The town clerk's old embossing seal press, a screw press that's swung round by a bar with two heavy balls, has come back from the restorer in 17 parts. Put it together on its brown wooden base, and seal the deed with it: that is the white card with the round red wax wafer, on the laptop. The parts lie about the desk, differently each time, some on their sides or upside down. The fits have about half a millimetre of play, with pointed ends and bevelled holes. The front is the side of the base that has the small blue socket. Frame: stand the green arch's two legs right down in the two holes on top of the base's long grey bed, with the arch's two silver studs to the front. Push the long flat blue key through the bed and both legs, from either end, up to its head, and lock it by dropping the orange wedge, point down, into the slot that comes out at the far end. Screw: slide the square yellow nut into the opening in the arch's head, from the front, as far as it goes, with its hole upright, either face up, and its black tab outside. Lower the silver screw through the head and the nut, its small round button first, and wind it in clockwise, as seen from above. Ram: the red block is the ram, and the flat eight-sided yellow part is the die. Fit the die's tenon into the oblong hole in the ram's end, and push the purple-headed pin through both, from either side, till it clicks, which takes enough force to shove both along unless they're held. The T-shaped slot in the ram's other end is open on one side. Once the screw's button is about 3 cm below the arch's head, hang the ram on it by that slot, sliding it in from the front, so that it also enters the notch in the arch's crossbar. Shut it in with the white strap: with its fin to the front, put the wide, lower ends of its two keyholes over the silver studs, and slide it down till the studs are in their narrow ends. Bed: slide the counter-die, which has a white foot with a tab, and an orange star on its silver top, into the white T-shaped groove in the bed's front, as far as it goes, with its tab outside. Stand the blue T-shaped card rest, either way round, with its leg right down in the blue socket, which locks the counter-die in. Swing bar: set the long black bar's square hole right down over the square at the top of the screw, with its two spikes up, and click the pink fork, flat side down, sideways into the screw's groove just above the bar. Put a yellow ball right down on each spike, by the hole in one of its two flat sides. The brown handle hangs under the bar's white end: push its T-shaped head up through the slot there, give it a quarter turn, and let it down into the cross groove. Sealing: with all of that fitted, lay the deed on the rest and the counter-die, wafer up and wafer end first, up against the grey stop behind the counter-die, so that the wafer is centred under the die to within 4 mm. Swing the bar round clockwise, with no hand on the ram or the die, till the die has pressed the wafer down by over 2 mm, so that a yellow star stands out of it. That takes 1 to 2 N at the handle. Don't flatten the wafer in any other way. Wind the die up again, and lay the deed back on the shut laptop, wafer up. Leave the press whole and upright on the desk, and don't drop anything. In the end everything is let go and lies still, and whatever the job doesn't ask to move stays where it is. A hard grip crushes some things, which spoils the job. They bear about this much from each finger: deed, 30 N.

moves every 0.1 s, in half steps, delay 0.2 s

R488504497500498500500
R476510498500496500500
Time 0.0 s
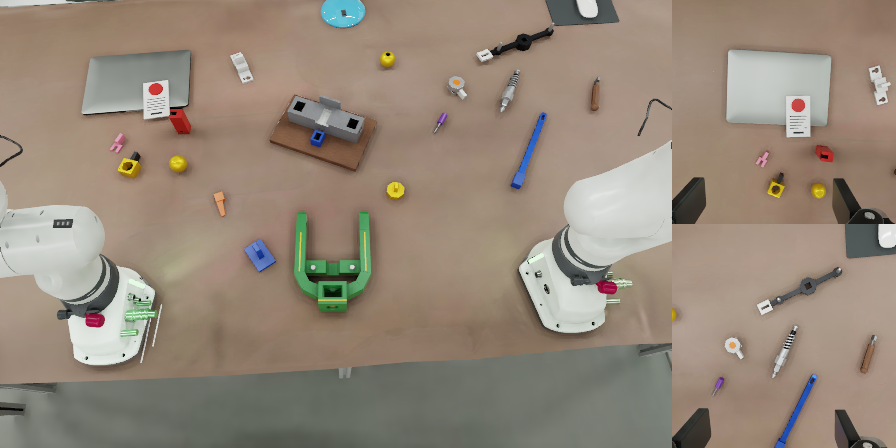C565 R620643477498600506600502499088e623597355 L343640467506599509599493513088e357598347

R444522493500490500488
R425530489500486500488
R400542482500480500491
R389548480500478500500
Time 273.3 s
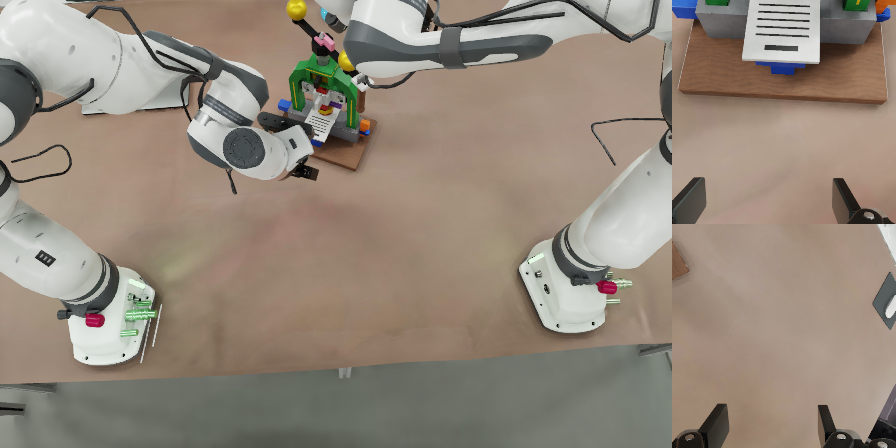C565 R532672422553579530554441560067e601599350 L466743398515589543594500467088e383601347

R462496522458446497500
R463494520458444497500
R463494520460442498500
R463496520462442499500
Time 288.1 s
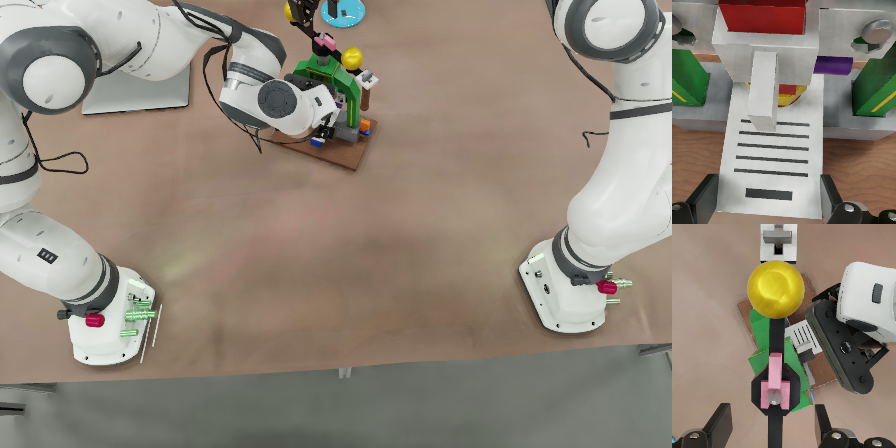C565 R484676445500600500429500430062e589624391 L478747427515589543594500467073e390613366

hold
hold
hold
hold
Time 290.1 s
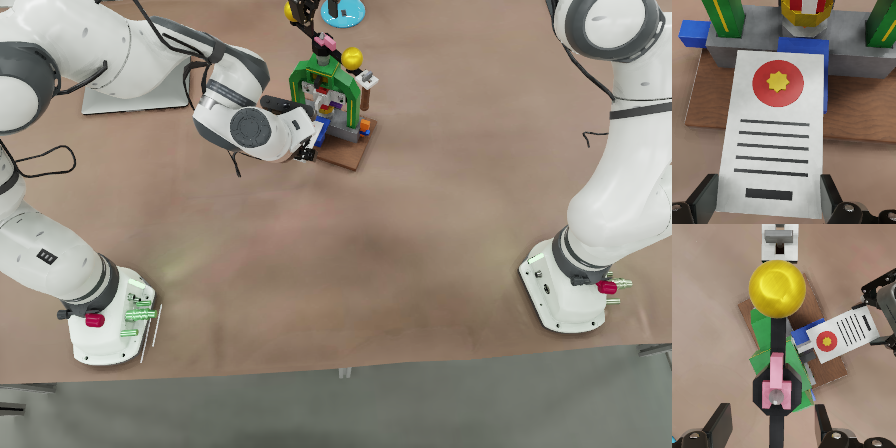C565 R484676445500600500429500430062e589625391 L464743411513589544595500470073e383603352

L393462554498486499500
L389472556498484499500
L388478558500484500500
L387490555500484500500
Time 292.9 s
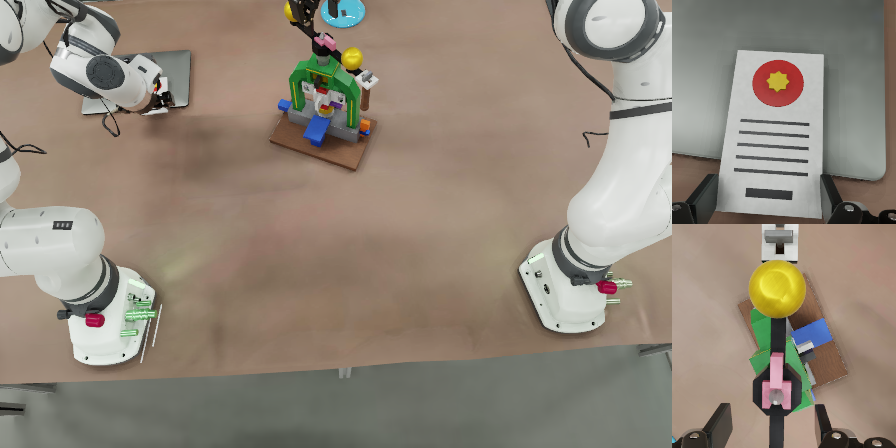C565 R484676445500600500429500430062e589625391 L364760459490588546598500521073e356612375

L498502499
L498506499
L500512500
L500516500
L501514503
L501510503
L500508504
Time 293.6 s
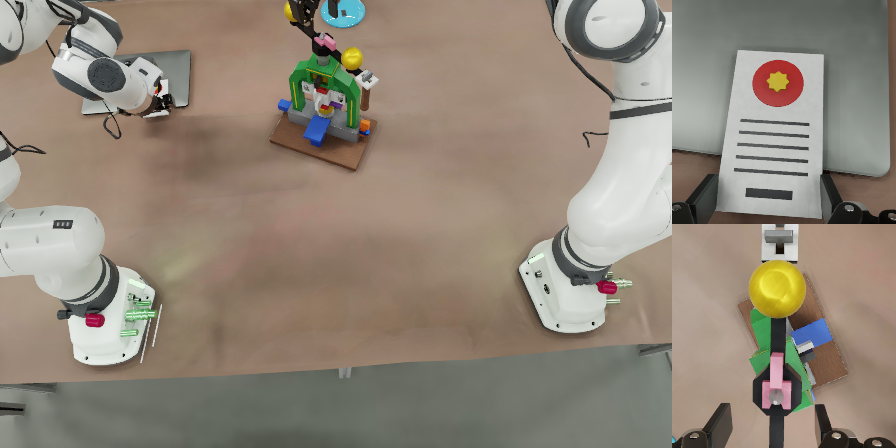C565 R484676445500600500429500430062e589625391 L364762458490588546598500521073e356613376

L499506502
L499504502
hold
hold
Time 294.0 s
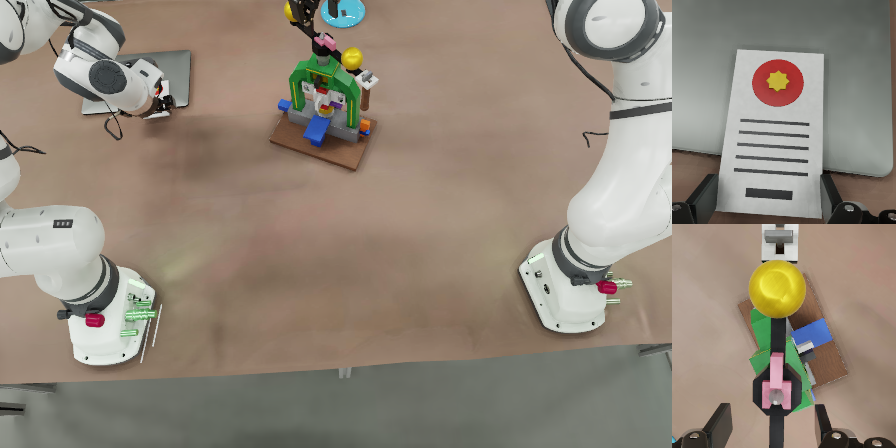C565 R484676445500600500429500430062e589625391 L364763458490588546598500521073e355614377

hold
hold
hold
hold
hold
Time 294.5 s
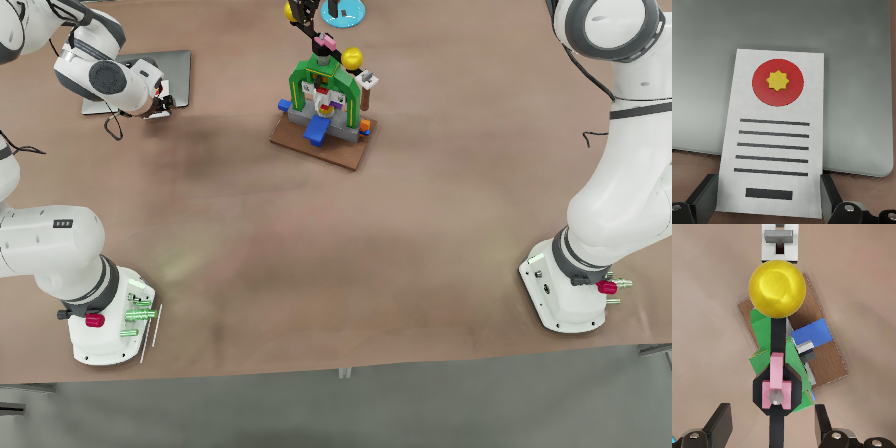C565 R484676445500600500429500430062e589625391 L364764458490588546598500521073e355614377

hold
L501500498500500500515
L501498498500500500515
L502490492500500500512
L504482489
L505462480
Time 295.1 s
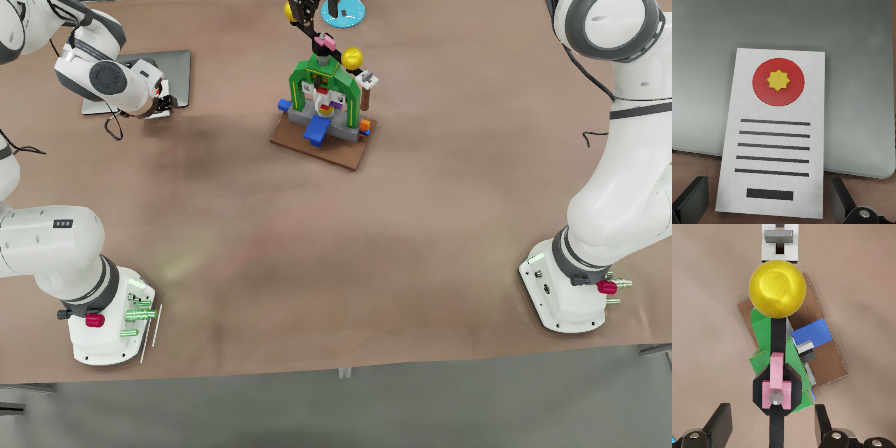C565 R484676445500600500429500430063e589625391 L364764458490588546598500521086e355614376

L505450475
L505430471
L505420471
L505408471
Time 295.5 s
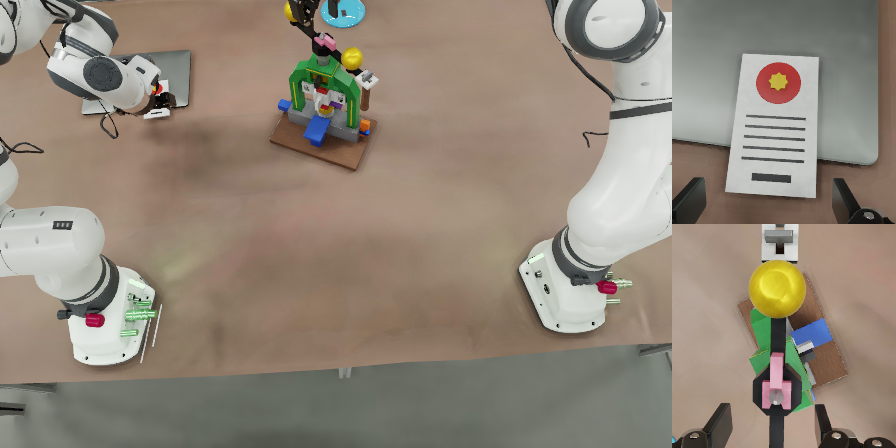C565 R484676445500600500429500430063e589625391 L365758456490588546598500521088e357610371

L504406472
L504428477
L501454482
L505486491
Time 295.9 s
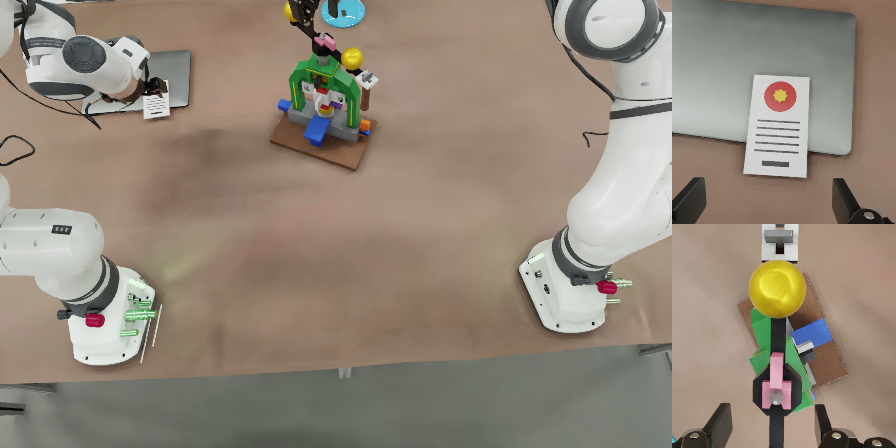C565 R484676445500600500429500430063e589625391 L366737451490588547598500521088e358599352

L504496498
hold
hold
hold
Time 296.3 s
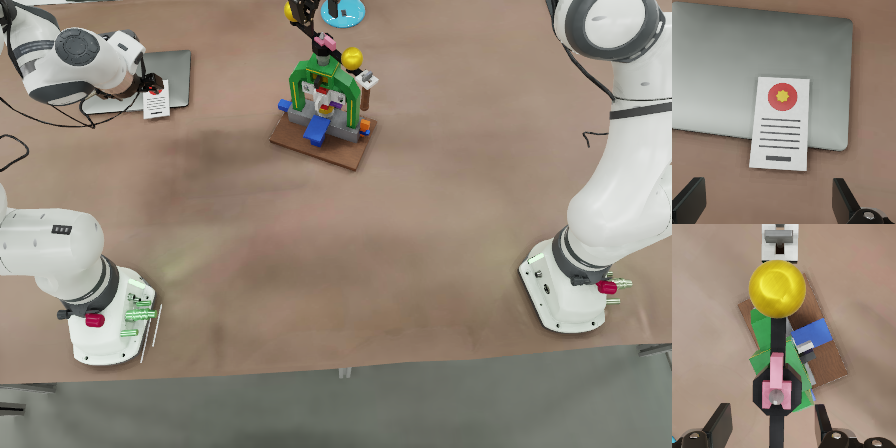C565 R484676445500600500429500430063e589625391 L366734449490588546598500521088e359597345

hold
hold
hold
hold
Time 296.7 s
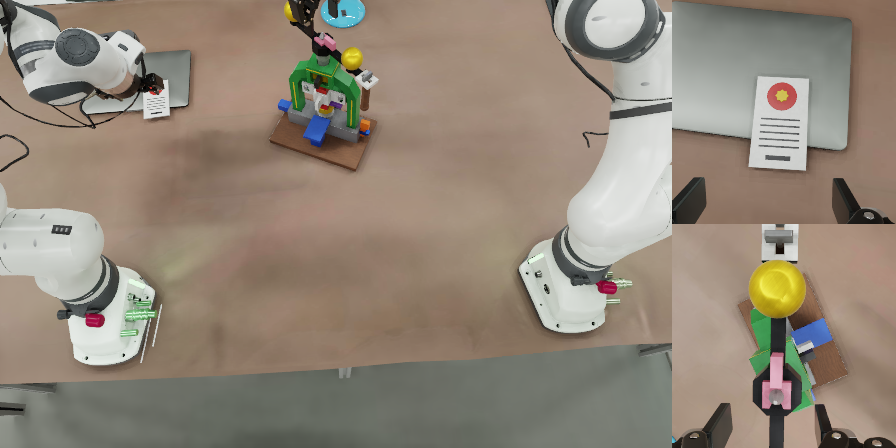C565 R484676445500600500429500430063e589625391 L366734449490588546598500521088e359597345

hold
hold
hold
hold
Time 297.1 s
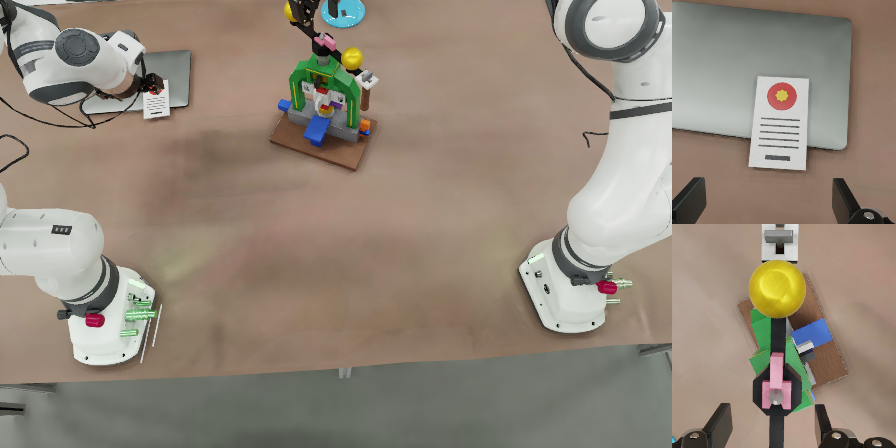C565 R484676445500600500429500430063e589625391 L366734449490588546598500521088e359597345

hold
hold
hold
hold
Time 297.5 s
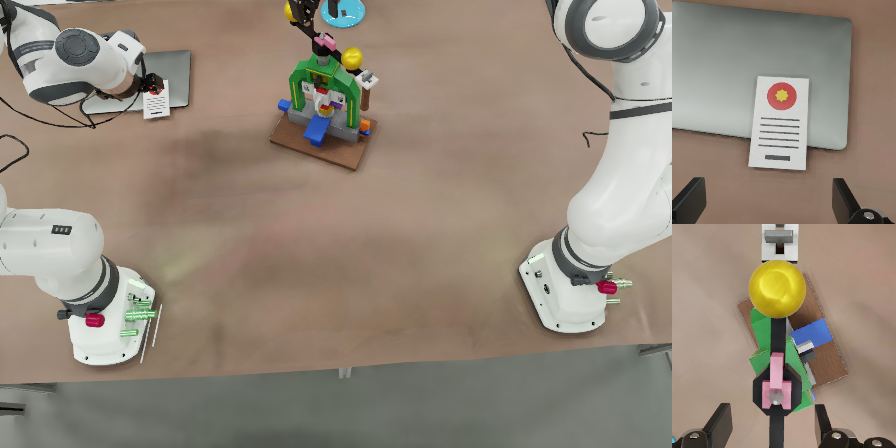C565 R484676445500600500429500430063e589625391 L366734449490588546598500521088e359597345

done
